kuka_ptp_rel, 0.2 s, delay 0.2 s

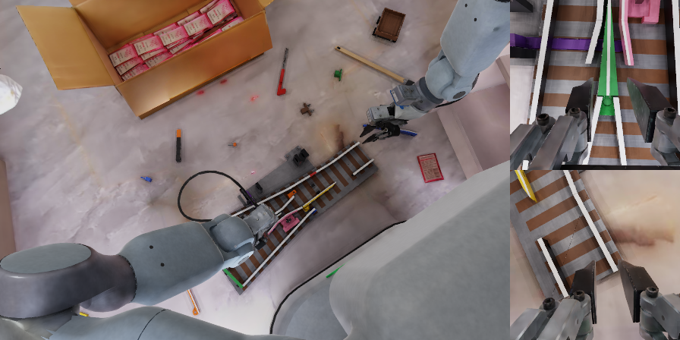R joints 25 64 -155 94 82 31 4, 273 -254 88, 7 43 -90, 93 -35 -9, 21. L joints -8 -48 112 -105 -53 22 -8, 223 139 70, 2 -26 -97, -99 -11 1, 29. Camera 151 199 1089, 21 -14 -97, -55 -84 0

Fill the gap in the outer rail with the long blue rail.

R: PTP_REL {A1 -0.59, A2 -0.45, A3 -1.15, A4 -0.56, A5 6.60, A6 -0.59, A7 0.21}
R: GRIP(21.8)
L: GRIP(28.5)
